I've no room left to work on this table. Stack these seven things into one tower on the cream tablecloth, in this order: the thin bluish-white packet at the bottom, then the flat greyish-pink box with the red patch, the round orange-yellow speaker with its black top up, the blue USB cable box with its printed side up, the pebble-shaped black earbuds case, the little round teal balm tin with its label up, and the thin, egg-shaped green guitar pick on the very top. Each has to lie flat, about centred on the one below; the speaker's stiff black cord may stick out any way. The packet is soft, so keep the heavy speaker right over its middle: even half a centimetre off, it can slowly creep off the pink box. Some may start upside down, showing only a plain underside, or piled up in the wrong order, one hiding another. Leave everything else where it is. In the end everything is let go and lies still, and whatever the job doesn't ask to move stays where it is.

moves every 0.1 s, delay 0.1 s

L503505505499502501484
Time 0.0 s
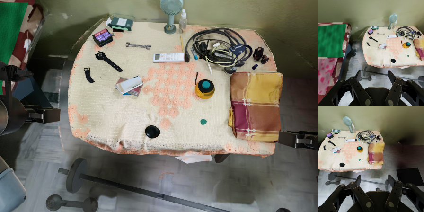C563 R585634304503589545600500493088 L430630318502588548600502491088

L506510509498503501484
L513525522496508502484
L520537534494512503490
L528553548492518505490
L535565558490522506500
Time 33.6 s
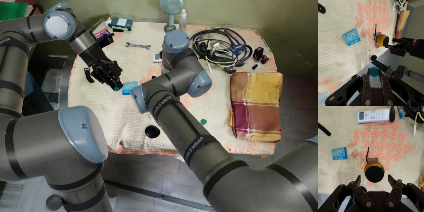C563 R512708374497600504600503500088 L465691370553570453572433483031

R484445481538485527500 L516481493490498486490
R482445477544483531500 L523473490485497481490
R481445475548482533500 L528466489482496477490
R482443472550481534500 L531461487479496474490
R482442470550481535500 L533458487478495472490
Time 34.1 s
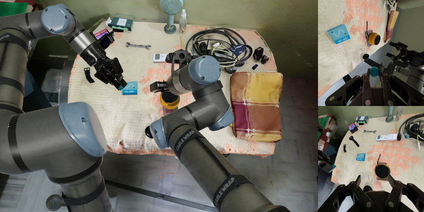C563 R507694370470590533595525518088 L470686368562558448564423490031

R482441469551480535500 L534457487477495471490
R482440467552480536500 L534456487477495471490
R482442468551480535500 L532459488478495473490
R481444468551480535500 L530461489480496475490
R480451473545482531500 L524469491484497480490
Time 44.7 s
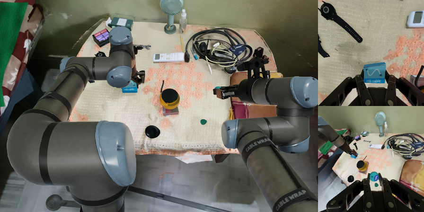C563 R554684364452575545586531541031 L471726393500600499600500503065

L556446474500515500490
L574450465500520500490
L586454459500523499490
L590459457501524499490
L591464456501524499490
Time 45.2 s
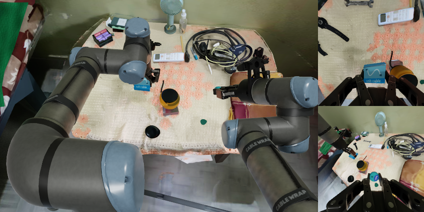C563 R554684364452575545586531541031 L489711385500600499599500487065

L578474462501521500490
L566482468500518500490
L545491478500512500490
L529497486500508500490
L516499492500504500490
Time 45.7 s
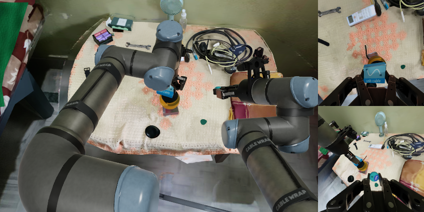C563 R554684364452575545586531541031 L511705375500600499594500467065

L508500496
L504499498
L502499499
hold
hold
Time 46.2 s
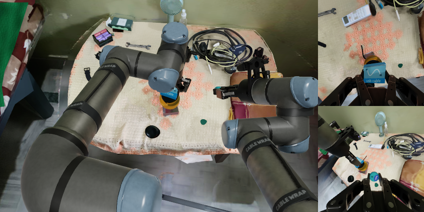C563 R554684364452575545586531541031 L514705374500600499593500465065

hold
L501502500
L500505500
L500511500
L500517501
L499520501
L499521501
L499517500
L499514500
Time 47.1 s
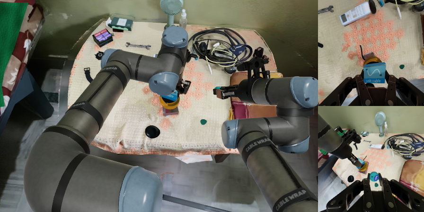C563 R554684364452575545586531541031 L514709374500600500593500464065

L499509500
L499506500
L499504500
L499502500
L500501501
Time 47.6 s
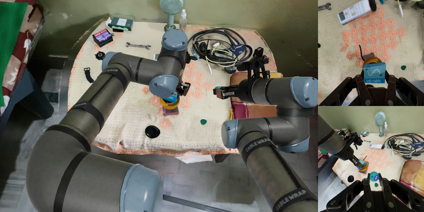C563 R554684364452575545586531541031 L514712374500600500593500464065

L500501501
hold
hold
hold
hold
L500499501500500500514
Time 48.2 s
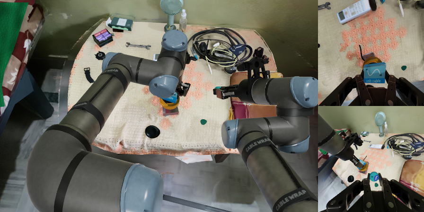C563 R554684364452575545586531541031 L514712374500600500593500464065

L500499500500500500514
L499499500500500500514
L499499500500500500514
L499495500500500500514
L500491500
